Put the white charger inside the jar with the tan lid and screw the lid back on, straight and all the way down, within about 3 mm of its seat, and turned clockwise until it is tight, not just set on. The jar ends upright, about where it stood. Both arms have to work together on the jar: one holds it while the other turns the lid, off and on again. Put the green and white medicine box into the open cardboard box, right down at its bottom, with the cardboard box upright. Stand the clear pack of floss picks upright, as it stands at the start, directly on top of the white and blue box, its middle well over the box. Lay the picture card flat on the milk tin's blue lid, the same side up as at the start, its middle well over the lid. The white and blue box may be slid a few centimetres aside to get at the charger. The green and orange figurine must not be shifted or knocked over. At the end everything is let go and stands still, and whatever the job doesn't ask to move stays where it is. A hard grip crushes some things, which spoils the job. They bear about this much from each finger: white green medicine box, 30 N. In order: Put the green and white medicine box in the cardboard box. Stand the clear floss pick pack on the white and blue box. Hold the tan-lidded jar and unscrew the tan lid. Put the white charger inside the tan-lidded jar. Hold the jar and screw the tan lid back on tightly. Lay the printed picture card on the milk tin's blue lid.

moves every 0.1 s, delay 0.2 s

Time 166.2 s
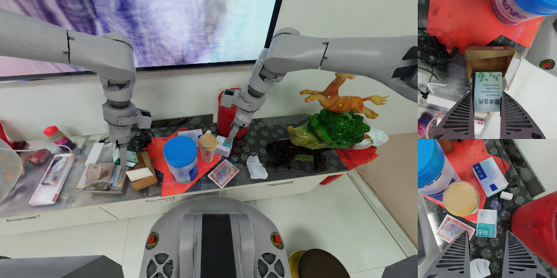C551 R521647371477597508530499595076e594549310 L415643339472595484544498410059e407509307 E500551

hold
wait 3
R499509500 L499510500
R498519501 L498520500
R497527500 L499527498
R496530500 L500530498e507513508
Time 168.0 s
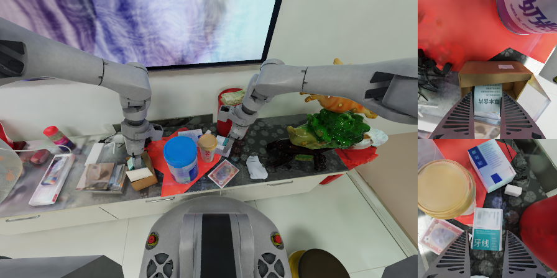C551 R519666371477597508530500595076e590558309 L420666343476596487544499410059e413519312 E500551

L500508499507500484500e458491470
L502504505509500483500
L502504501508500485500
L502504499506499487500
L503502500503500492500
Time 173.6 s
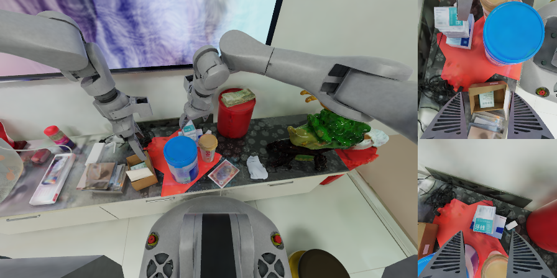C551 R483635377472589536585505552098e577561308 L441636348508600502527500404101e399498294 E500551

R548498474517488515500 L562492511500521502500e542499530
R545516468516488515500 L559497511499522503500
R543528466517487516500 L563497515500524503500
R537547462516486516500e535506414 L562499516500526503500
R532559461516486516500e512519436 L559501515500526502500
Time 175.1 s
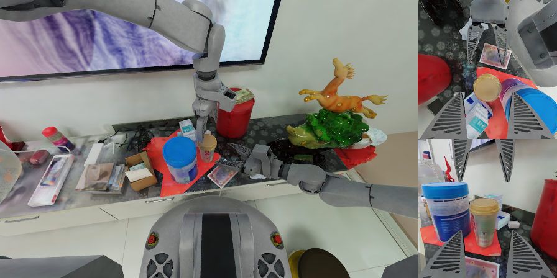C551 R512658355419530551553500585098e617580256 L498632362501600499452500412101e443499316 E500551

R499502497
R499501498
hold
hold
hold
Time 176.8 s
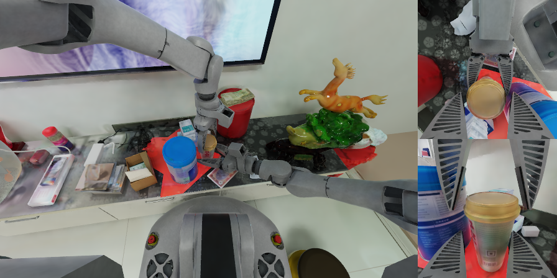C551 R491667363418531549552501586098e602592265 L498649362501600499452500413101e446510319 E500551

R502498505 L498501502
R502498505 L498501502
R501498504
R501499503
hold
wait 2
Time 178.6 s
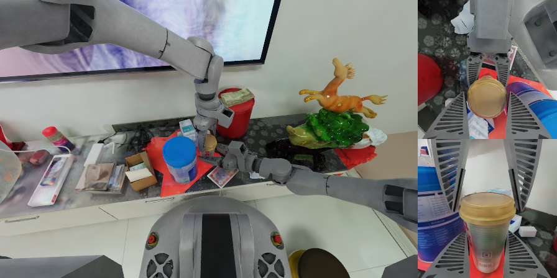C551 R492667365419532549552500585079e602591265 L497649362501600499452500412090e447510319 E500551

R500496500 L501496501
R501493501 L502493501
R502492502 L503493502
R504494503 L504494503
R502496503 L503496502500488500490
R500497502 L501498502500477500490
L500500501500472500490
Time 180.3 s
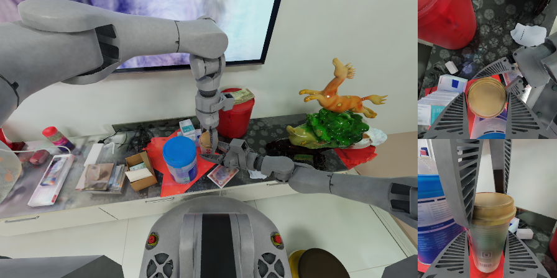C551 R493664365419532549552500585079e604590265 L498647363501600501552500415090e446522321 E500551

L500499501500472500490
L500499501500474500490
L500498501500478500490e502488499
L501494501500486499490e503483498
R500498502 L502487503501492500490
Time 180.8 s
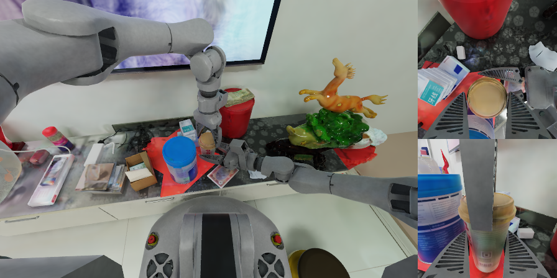C551 R493665364419532549552500586079e604590265 L497647363500600500583500445089e447521321 E500551

R501500502 L502482502501497500490
R501503501 L503480501
R501502500 L502472500e504474495
L501464499e506467493
L499464499
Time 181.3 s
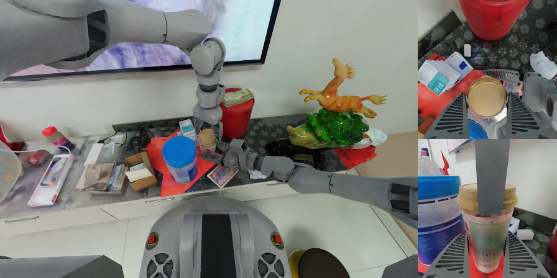C551 R493664365419531549552500585079e604590265 L496640363499600500587501451089e446513320 E500551

R500502499 L491472493
L473486482
L461494474e457476488
L454498471e453478484
L457495473
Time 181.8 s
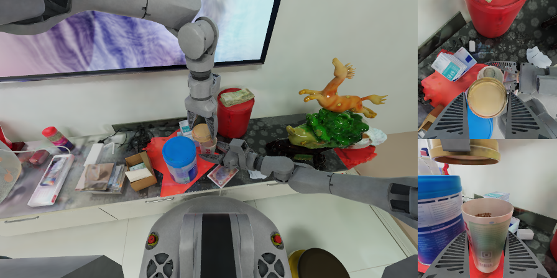C551 R493664365419532549552500585079e604590265 L486630356499600500587501450089e437501316 E500551

L465499476
L473502481
L485507490
L495511496
L500508497e503500501
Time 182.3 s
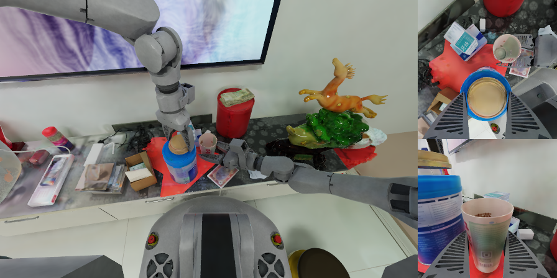C551 R493664365419532549552500585079e604590265 L470631346500600501587501450089e420497310 E500551

L501504496e504497500
L503498500
L502499500
L502500499
L502500499
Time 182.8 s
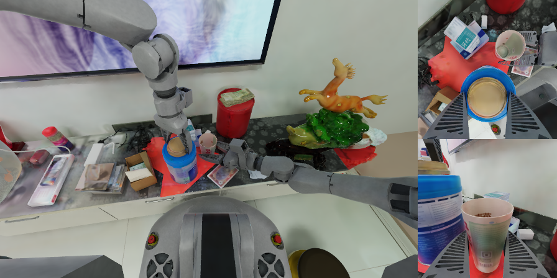C551 R493664365419532549552500585079e604590265 L470633345500600501587500451089e419497310 E500551

hold
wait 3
L500499500500500500514
L500499500500500500512
L500489500500500500511
L500479499
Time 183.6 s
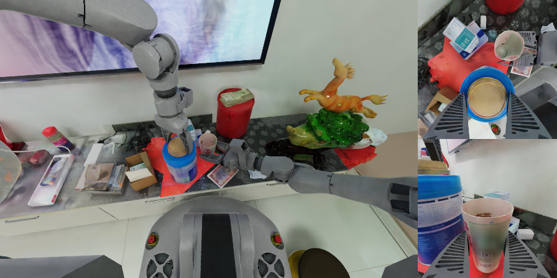C551 R493664365419532549552500585079e604590265 L470633345500600501587500450097e419496309 E500551

L501477504
L503480509501501499500
L509492523503503498500
L514504533504504498500e513508510
L517514543504506497500
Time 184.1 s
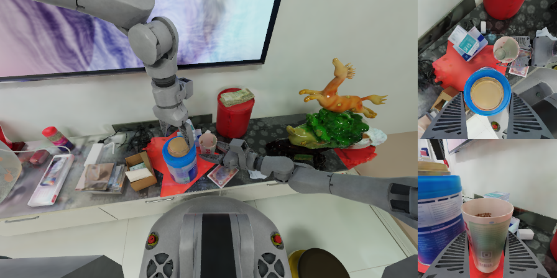C551 R493664365419532549552500585079e604590265 L473625352502600504585500448099e422495310 E500551

L522517550505507496500
L522521551505507497500
L524523550505508497500
L524529547505508496500
L524534544506508496500
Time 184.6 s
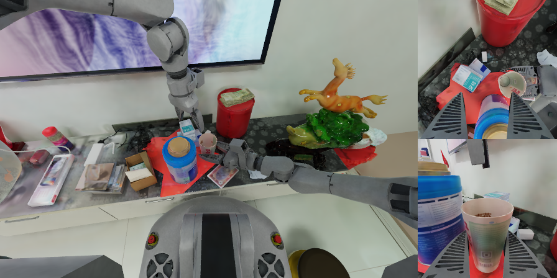C551 R493664365419532549552500585079e604590265 L483632377509599514578502437099e431504316 E500551

L525540538506507496500
L525544533505507495500
L518543522504506496500
L515539514504504497500e511534503
L510529507502503498500e506527502
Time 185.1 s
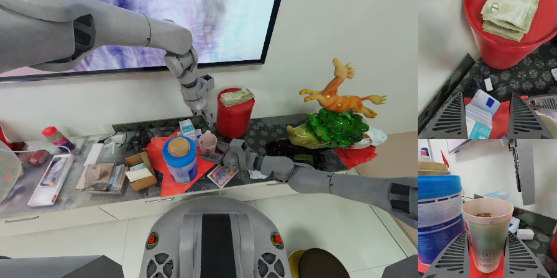C551 R493664365419532549552500585079e604590265 L494652397519595524568505427099e444519321 E500551

L506523501500501499500
L503512501
L502504501
hold
hold
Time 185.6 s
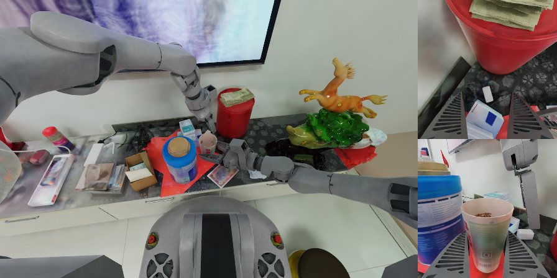C551 R493664365419532549552500585079e604590265 L496660398520595524567505426099e447527321 E500551

hold
L499499501501500500460
L500499501501500500460
L500508501500500499467
L501516502500500499492
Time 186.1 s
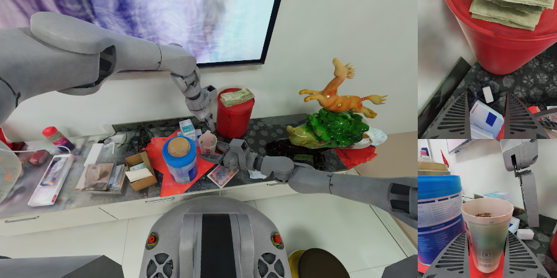C551 R493664365419532549552500585079e604590265 L496660398520595525567505426055e447529321 E500551

L501525501
L501529501
L502528501
L503527501
L503522500
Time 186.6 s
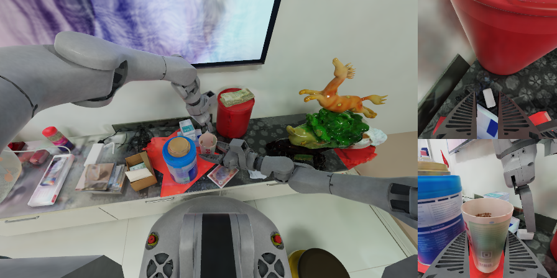C551 R493664365419532549552500585079e604590265 L497670400521594525567505426046e452535321 E500551

L502517499
L501509499
L500504499
hold
hold
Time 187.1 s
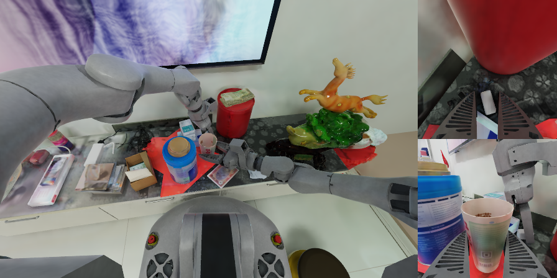C551 R493664365419532549552500585079e604589265 L498677401521594525567504426046e459542319 E500551

hold
R503490501501500498490 L499501500500500501460
R505480501502499496490 L500500500500500501460
R514477504505499487490 L500500499500500500474
R523481507508499479490 L498501499500500500480
R526481508509499477490 L498500499500499500480
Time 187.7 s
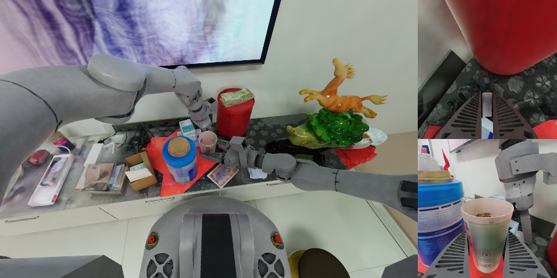C551 R495659365422537550551493586079e609584266 L498677401521594525567505426021e459542319 E500551

R527482508510500477490 L499500499500499500480
R526483507510499477490 L498489498
R525484507509499477490 L497477497
R525483508509499477490 L497462497
R525482507509499477490 L496455497
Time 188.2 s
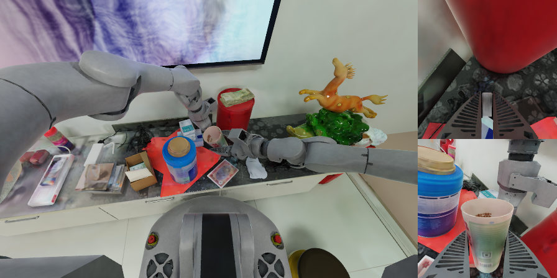C551 R507651368441558556539460583079e618572268 L497674399521595525567505426021e452537320 E500551

R524482507510499477490 L494449491502501494490
R523483507510499477490e494501513 L493445484504502489490e421469490
R517485506508499482490e492504512 L491443477506503484490e404478475
R512490502505499486490 L488445471507504480490
R506495500502500492490 L491449463507504477490
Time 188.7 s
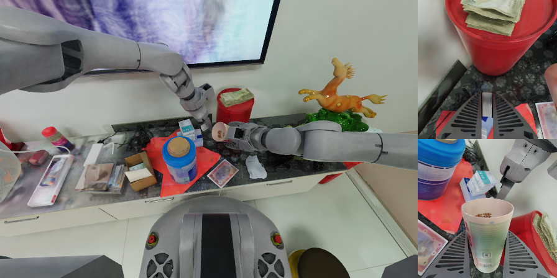C551 R520644371465566566517435574079e618568273 L497649391535590528564499423021e425524315 E500551

R500496501 L496450460507504476490
R498499500 L502460457507503477490
L507468457507503477490
L509479459505503481490
L508486465504502485490
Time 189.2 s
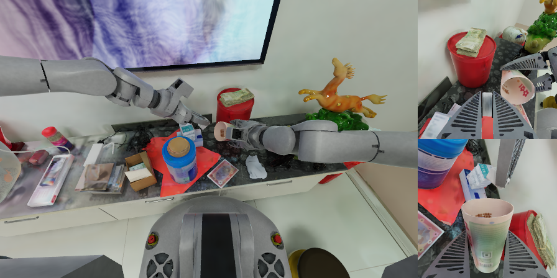C551 R521643371470568567512433573079e617569276 L497627371569564533553486417021e391524294 E500551

L507491475503502489490
L506495483501501492490
L503497492501500496490
L501499496
hold
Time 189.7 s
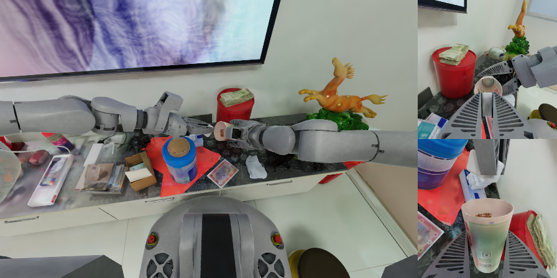C551 R521643371470568567512433573079e617569276 L500623359580549534548481414021e383529283 E500551

hold
hold
L507504503
L513509506
L517512508
L519512508
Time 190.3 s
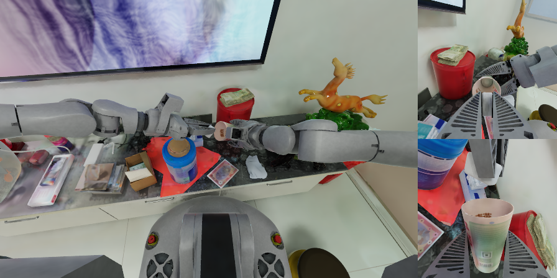C551 R521643371470568567512433573079e617569276 L502625360580549534548481414021e384530285 E500551

L519510508
L519510508
L517508508
L515507507
L509503505
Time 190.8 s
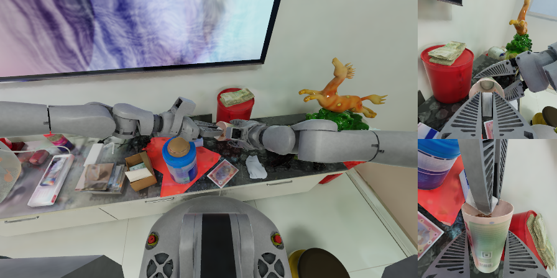C551 R521643371470568567512433573079e617569276 L511631364580549534548481414021e390534293 E500551

L504501502
L501499502
L500499503
L500498503
L500498502
hold
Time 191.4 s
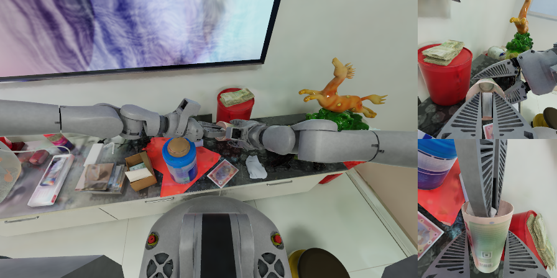C551 R521643371470568567512433573079e617569276 L513632364580549534548481414021e392535295 E500551

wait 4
L500500500499501500514
L500500500499501500509
L500500501500500501508
L500501500
L491494494
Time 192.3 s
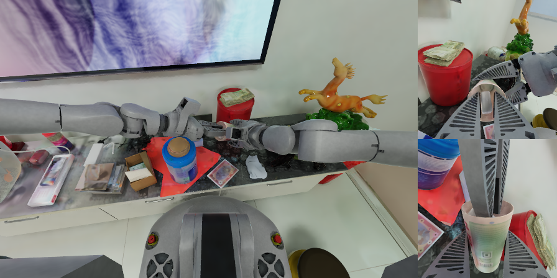C551 R521643371470568567512433573079e617569276 L513631365580549534548481414028e391534294 E500551

L480487490
L465483488496497506500
L456481487491494513500
L455480490487491520500
L456480493486490524500
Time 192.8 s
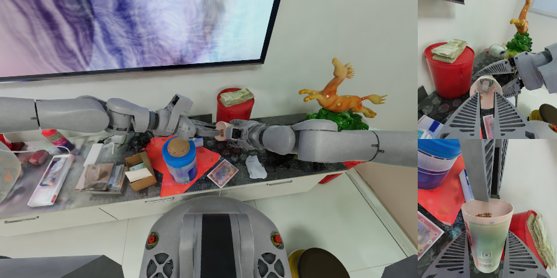C551 R521643371470568567512433573079e617569276 L501626359575558532553478418028e387526289 E500551

R492505498497500508490 L459481490485491525500
R484511497494500516490 L461483490485491526500
R482518494492501521490 L462488490485491526500
R481519493491502522490 L465491490485492526500
R481520493490501523490 L470499488486492525500
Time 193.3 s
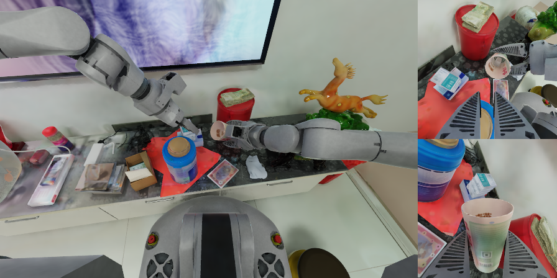C551 R515645371457565563524441577079e618570272 L481619353536591520576483438028e393508292 E500551

R479519493491501523490 L476503488487492523500e556472534
R479519492491501523490 L485505491491495517500e547478524
R477519491490501523490 L492505495495498512500
R477519492490501524490 L497502498498499506500
R476518492490501524490 L499500502
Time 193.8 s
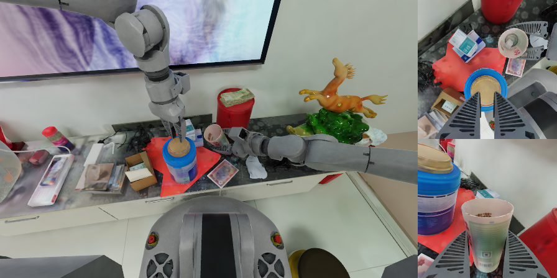C551 R504653368434551554545470584079e616576266 L470621345502600501586499450028e413495305 E500551

R477519492491501522490 L498500502e511485498
R477518493492501520490 L498500501e512483497
R485518494495500513490 L500495507
R492517495498500506490 L499498504
R496509497 L498501500
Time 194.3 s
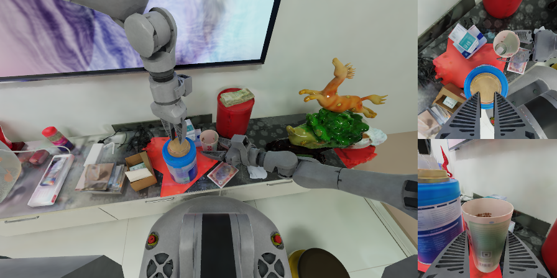C551 R494662366419533549551499586079e607588265 L470621345500600501587500450028e419490306 E500551

R497503497 Le505493498
R499500498 Le505493498
L501499502
hold
hold
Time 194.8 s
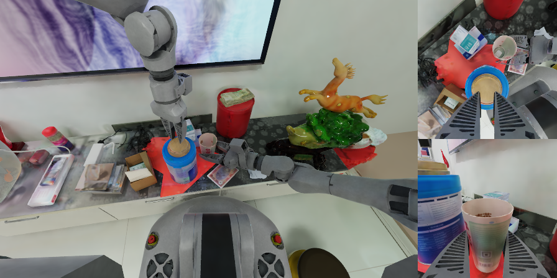C551 R493664365419532549552500586079e603591265 L470621345500600501587500450028e420489306 E500551

hold
hold
hold
hold
L500500500500500500540
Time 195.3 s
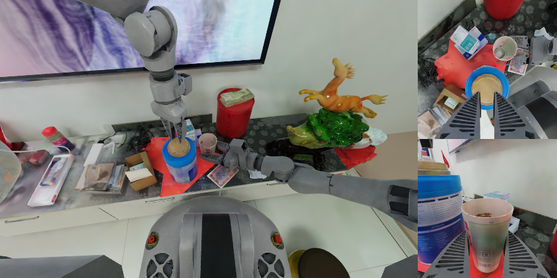C551 R493664365419531549552500586079e603591264 L470622345500600501587500450028e420489306 E500551

L500500500500500500540
L499508500500500500540
L499518501500500499538
L500525499500499499526
L501527498499499500510e503514508
